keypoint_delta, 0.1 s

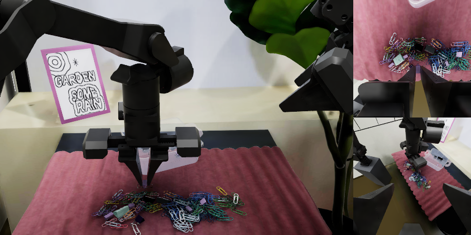R 154 191 449, -67 67 33, 45 0 89, 86. L -56 394 540, -1 100 -1, 100 1 5, 6. Camera 462, 0 45 89, 100 0 0

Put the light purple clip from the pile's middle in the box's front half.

R500500500498500496502500504 L501496506496501501507501501
